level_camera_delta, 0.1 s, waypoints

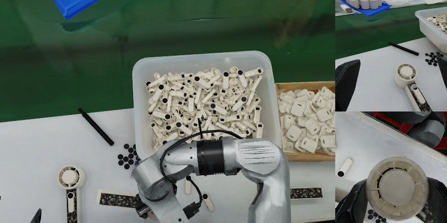R -22 740 -13, 2 95 -31, -85 -15 -51, 57. L -295 680 -15, 28 26 92, 96 -2 -28, 82. Camera 867, 0 97 26, 100 0 0

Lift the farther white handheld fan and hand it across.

R499497506502498499486
